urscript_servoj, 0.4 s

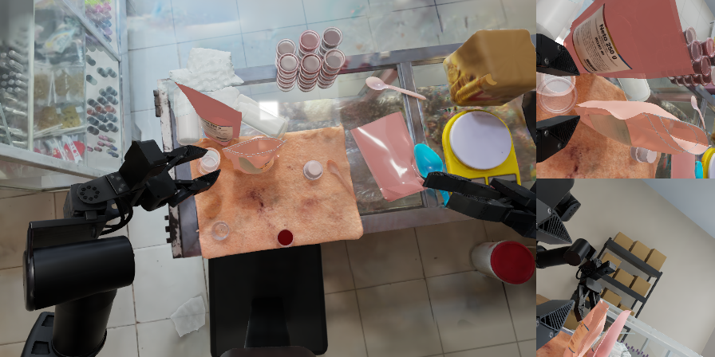R joints 22 -43 -35 -106 -61 66 90, 278 -292 241, 18 97 15, 54 3 -84, 64. L joints 8 24 -10 -146 -28 67 -71, 358 111 98, 37 -61 -70, -85 -52 0, 46. Camera 243 -9 717, 13 -1 -99, -3 -100 1
servoj([0.3831, -0.7523, -0.6096, -1.8529, -1.0658, 1.1559, 1.5630]) # right
rq_move(97) # right
servoj([0.1316, 0.4227, -0.1677, -2.5462, -0.4873, 1.1621, -1.2465]) # left
rq_move(140) # left

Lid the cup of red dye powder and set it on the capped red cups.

rq_move(95) # right
servoj([0.1698, 0.4777, -0.1566, -2.6475, -0.4923, 1.2086, -1.2963]) # left
rq_move(151) # left
